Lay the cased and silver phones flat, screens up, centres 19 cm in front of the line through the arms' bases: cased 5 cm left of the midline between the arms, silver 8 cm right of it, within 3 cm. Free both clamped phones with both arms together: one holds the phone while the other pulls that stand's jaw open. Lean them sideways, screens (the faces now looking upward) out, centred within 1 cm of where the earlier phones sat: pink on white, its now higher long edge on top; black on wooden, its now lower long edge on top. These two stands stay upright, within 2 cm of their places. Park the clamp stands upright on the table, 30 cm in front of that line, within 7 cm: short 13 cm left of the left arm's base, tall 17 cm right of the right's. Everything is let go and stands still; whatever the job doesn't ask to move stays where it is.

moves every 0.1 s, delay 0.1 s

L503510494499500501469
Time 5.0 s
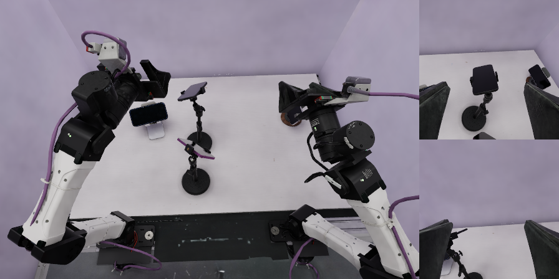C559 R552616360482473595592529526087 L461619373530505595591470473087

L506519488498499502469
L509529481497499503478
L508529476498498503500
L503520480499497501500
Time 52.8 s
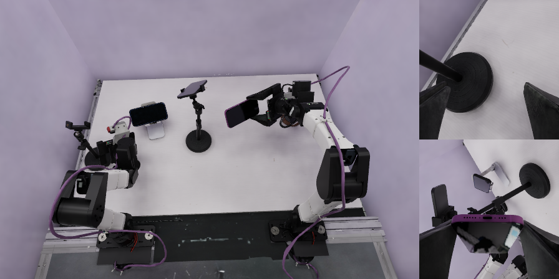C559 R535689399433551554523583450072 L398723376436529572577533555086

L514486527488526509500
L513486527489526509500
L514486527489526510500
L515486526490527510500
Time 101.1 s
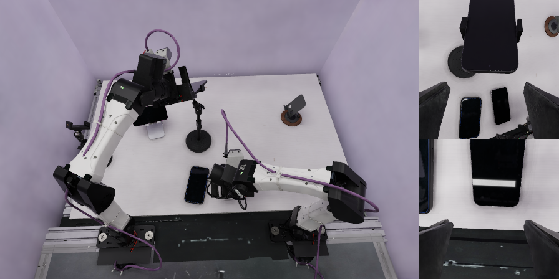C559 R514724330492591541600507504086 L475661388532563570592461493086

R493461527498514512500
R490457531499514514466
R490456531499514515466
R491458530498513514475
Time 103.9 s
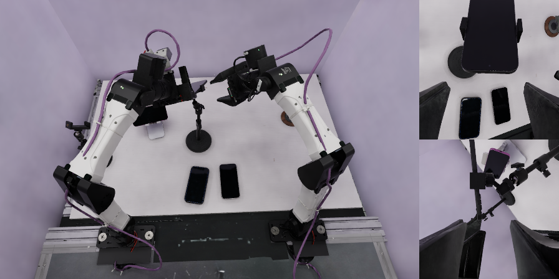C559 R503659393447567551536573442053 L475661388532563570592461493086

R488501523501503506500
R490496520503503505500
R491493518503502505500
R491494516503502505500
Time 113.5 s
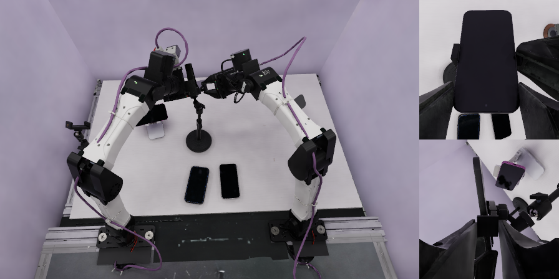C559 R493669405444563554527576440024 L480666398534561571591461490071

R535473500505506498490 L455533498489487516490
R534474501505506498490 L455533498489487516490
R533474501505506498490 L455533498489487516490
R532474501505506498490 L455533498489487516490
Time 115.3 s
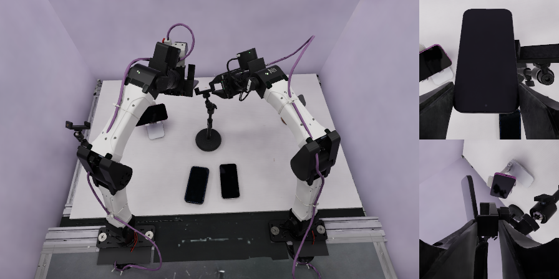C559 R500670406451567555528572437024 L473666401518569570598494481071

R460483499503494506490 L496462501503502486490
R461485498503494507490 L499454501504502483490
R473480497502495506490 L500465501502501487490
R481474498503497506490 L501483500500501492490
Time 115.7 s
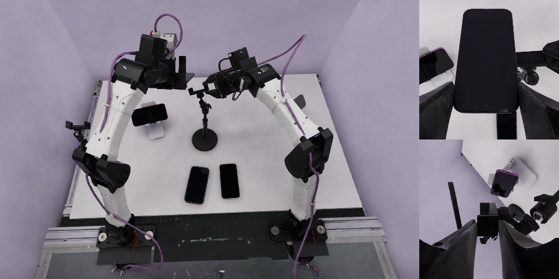C559 R494670406451568555530572438024 L468657402524565572597485481071

R495473496502498505490 L503497498497501496490
R506472492503500505490 L503502497497501498490
R518472487502502505490 L502500498498501498490
R529472481502504504490 L502496499
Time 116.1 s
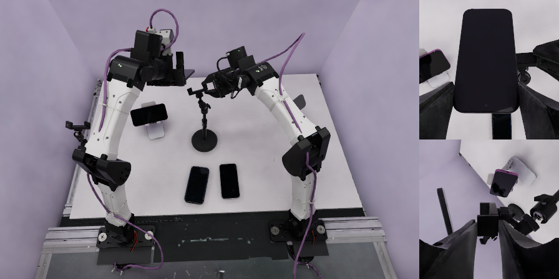C559 R494670406452569554530571436024 L468656402527565571596481481071

R539473476501505504490 L502495500
R541474473501506503490 L501494501
R531475477502504504490 L500495501
R527476477503504504490 L499497501
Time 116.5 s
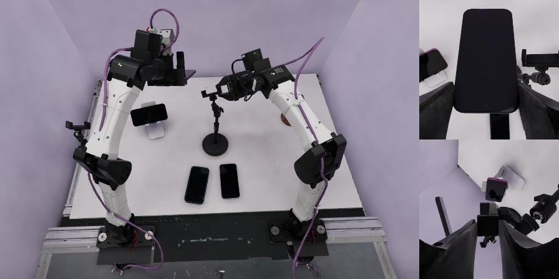C559 R508670402458572555527567431024 L469655401528565571596480480071

R527477478504504505490 L498499501
R525479480504504505490
R529477481505505505490
R531477483505506505490
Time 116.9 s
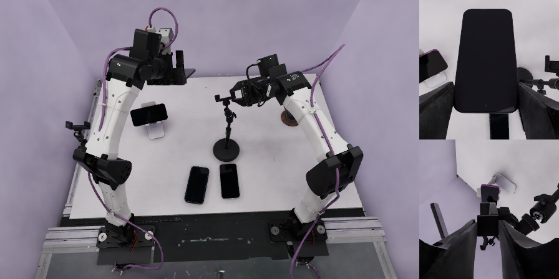C559 R520670397463574556522566428024 L469655402528564571596479480071

R527478485505506505490
R529475485506507505490 L502501498501502501490
R530475486507508505490 L503502497503505501490
R527476488507508505490 L504503496503506501490
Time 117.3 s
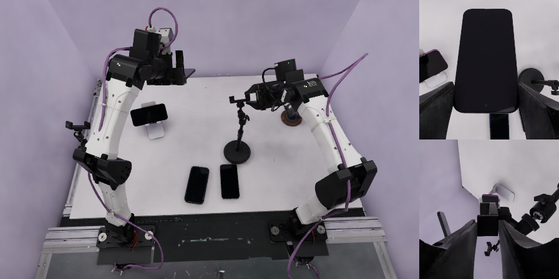C559 R532669393469574560515566426024 L469655402528565571596479481071

R530477490508510505490 L506501493506510502490
R532476492509511505490 L508491491511513501490
R527478495508510506490 L508484490514513501490
R529477497510511506490 L510482488516515500490
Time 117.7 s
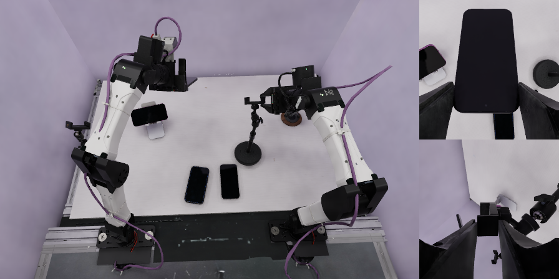C559 R543668390476573564508567426024 L469662401530568567595481477071

R530477498510512506490 L512484489518518501490
R526479498510511506490 L512488490516517501490
R529476498511512505490 L513492489517518501490
R531475499512513504490 L515493489518519501490
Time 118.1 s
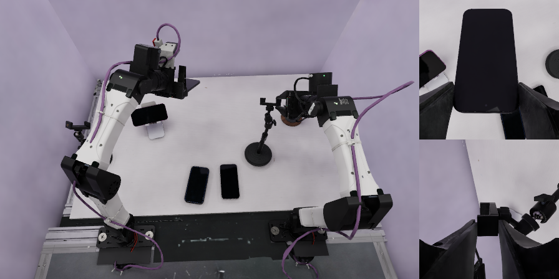C559 R558668387487573568496568426024 L470663397538563568592485463071

R528476500512512504490 L515493488517518501490
R531476500512513503490 L517491487518519501490
R532476500512513503490 L518490487520520500490
R529476502511512503490 L517492486519519500490
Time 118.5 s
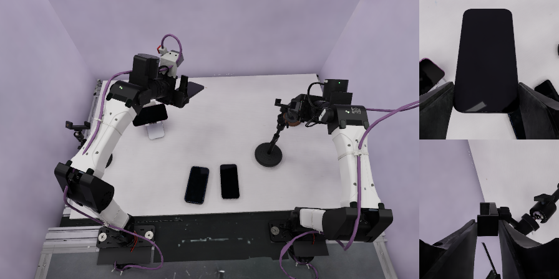C559 R570668383498571570485569429024 L472666393546558567586490450071

R532476501511513503490 L517494484519520500490
R533476500511513502490 L518494484520521500490
R529478500510512502490 L517494486519519500490
R531478499510513502490 L517496484519520500490
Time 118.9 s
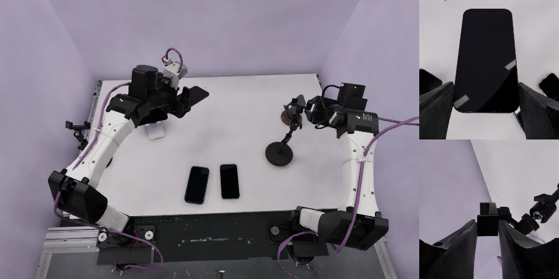C559 R582667381509570570474570434024 L474670389555552565578497437071

R533478499510513501490 L518496483520520499490
R529480500509512502490 L517496483519519499490
R532481499509513501490 L517497481520520499490
R533481498509513501490 L518496481521520499490
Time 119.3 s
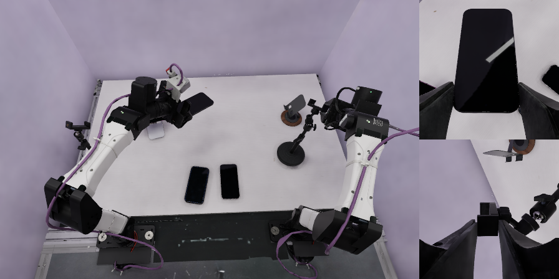C559 R595667378521570569464571439024 L477674385563547562568504427071

R529481499509512501490 L516496482520519499490
R533480498510513500490 L516498480520519499490
R534479498510513499490 L517499479521520499490
R531479499510512499490 L516499480519518499490
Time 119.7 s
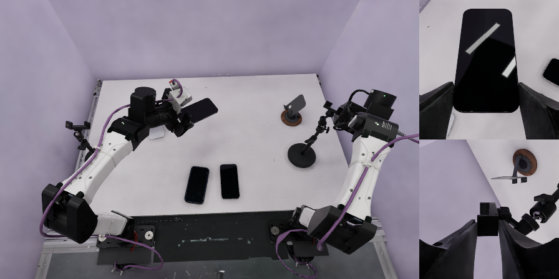C559 R605667375530570565456571444024 L479678381570542558559512420071

R531478499510511498490 L516500479519518499490
R527478501510509498490 L515497481519517498490
R525478503510508498490 L514498482518517498490
R520478506510506498490 L512496484516514499490
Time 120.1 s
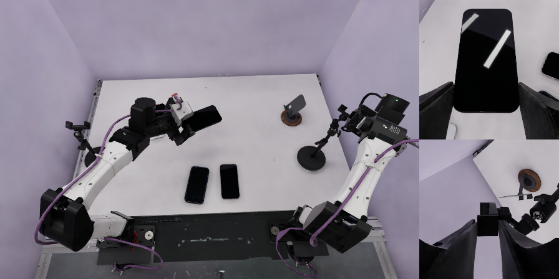C559 R616668370540570559448570451024 L481682375578536552547522414071

R516478508510505497490 L512495485515514499490
R514479510510504497490 L511497485514513499490
R514480511511503497490 L510498484513512498490
R514480511511503497490 L510499484512511498490
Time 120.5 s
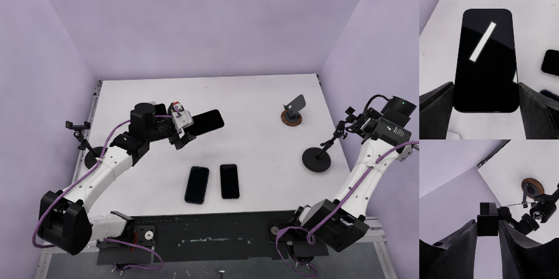C559 R620668368544570556445570455024 L483684373582532547539530413071

R511480512510502497490 L509497487511509498490
R507481514510500497490 L509495487510509498490
R505482515510499497490 L509495488511509499490
R505484516510499497490 L508498486510510499490
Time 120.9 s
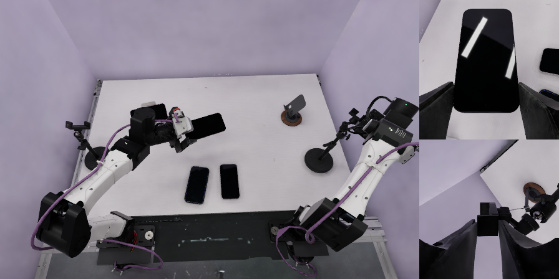C559 R622668367545570555444570457024 L484685371584529545535534412071

R504484516510499497490 L508498487509509499490
R504482516511499497490 L507497489508508499490
R503480515511499497490 L506495491507506499490
R503480514510498497490 L506494492506505499490
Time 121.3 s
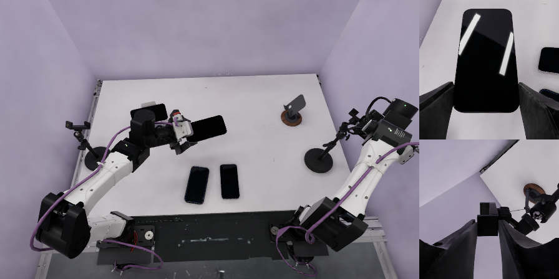C559 R623669367545570555443570457024 L484686369586528542531537412071

R502480514510498497490 L506495492505505499490
R502480513509498497490 L505496492505505499490
R501480513509498497490 L505496492504504499490
R501482512509498497490 L503498495503503499490
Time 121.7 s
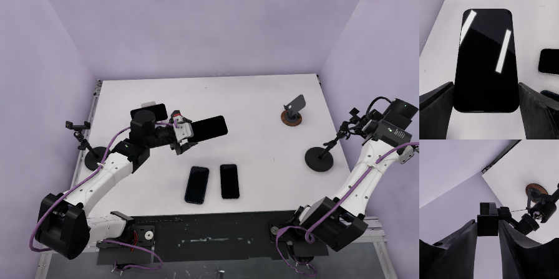C559 R623669368546569556443571459024 L485685368587526541529539413071

R501484510507498497490 L502499498
R501487507505499498490
R501491504503500498490 L499502501
R500495501 L499502501
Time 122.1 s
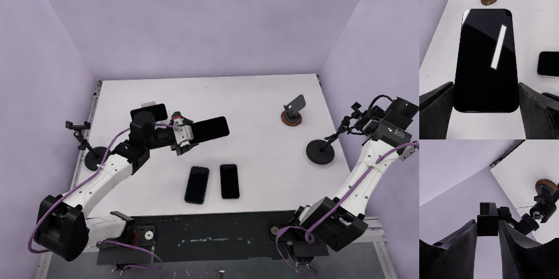C559 R624666371546565560445575462024 L486684367589524539527542413071

R500496500 L499503501
R500497500 L499502501
R499497500 L499502501
R499497500 L499502501
R500497500 L499502501
R501497499 L499502501
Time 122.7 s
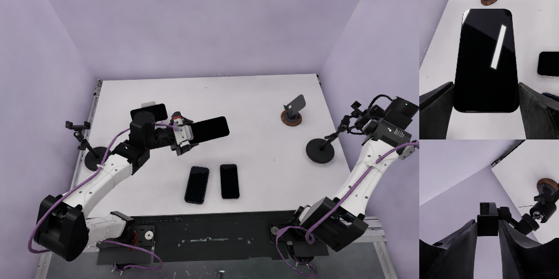C559 R623665371546564561445575463024 L486684367589524539527542413071

R501497498 L500502500
R501497498 L499502501
R501497499
R501498499 L499502501
hold
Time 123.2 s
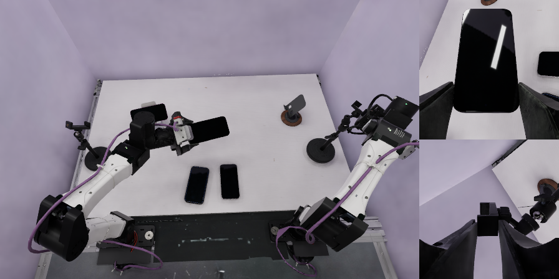C559 R624665371547564561445575463024 L486684367589524539527542413071

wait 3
R500505499
R499510499
R499513499
R500518500
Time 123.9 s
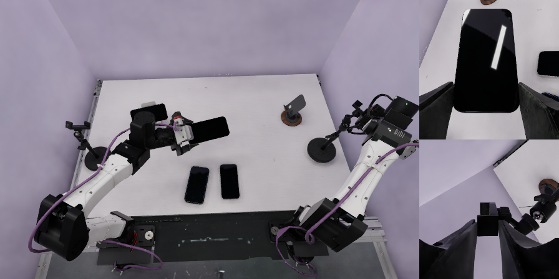C559 R624664371548563561446576464024 L486685367589524539527541413071

R501523500
R501526501498500503490
R501524501497500503490
R501521501
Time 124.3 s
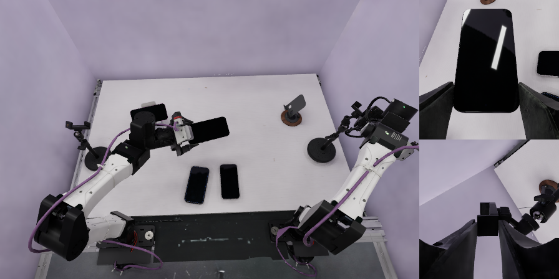C559 R623665371548562562447577465024 L486685367589525539527541413071

R501517501
R501516500
R500516500498500502529
R500517500498500502529
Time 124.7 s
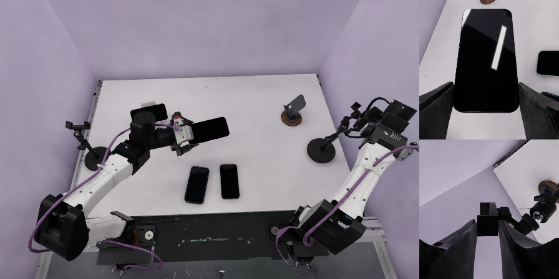C559 R624666371548562562446577464024 L486685367589525539527541413071

R500515499498500502527
R498522497494499503500
R497530495491499506500
R497528495491499506500
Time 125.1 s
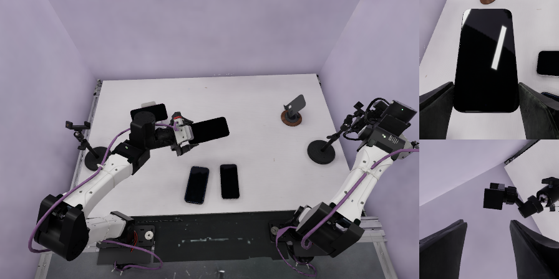C559 R624664372550556565449580470052 L486685367589525539527541413071

R497522496492499505500
R497516496493499504500
R497512496494499502500
R494502492496499501500
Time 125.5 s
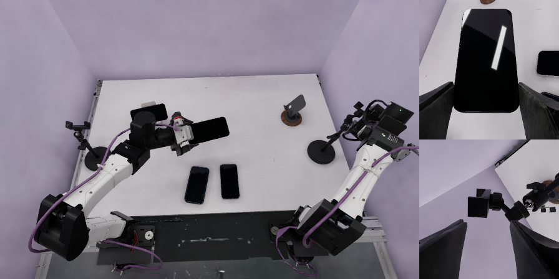C559 R624669372548561563446577466052 L486685367589525539527541413071

R491492488
R486480481
R481468475
R477461481504494493500
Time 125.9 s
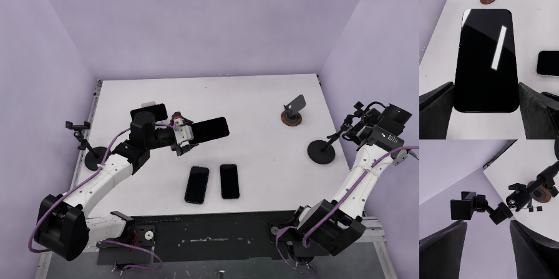C559 R621672368544567559444572460052 L486685367589525539527541413071

R475461488504488490500
R475470498503482487500
R475476505502479486500
R476477509503477483535
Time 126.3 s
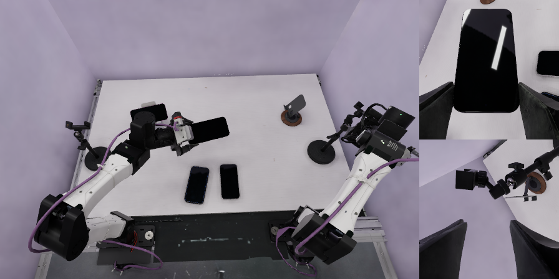C559 R615665364543564564452576456052 L486685367589525539527541413071

R474475511505475482535
R475474511506475480525
R476474512507475479500
R477476512507475478500
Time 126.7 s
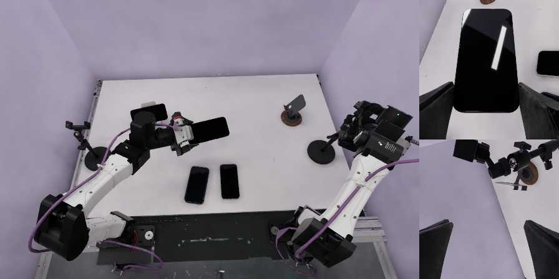C559 R609663366536560571469580448086 L486685367589525539527541413071

R477478512508475478500
R478481511508475478500
R477482511508475478500
R477481511508475478500
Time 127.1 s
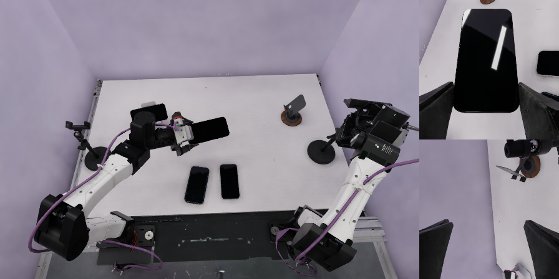C559 R602661368526553581497584446086 L486685367589525539527541413071

R476481511508475478500
R477481510509475478500
R477483509509475478500
R477484508509475478500
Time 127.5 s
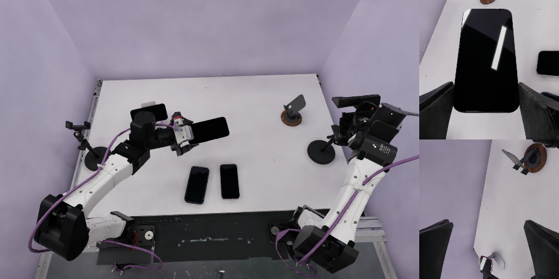C559 R595659370515547587523584451086 L486685367589525539527541413071

R476484508510475478500
R475484508510475479500
R476485508510475479500
R476485508510475479500
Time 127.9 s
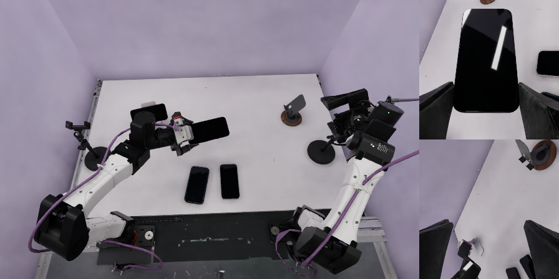C559 R589658372502542591546580462086 L486685367589525539527541413071

R476486509511474480500
R477487510511474480500
R477487509511474480500
R477487508512474480500
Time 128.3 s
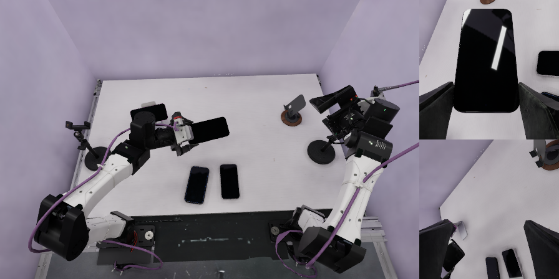C559 R582659373487539591564573478086 L486685367589525539527541413071

R476486508513474481500
R476485507514474481500
R476484507514474481500
R477484507515474481500
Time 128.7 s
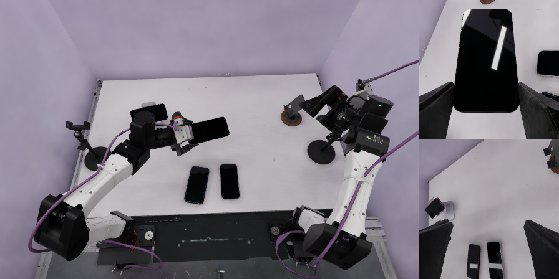C559 R576660374471539588577564497086 L486685367589525539527541413071

R477484507515474481500
R477483506516474481500
R476483505516474481500
R476484503516474482500
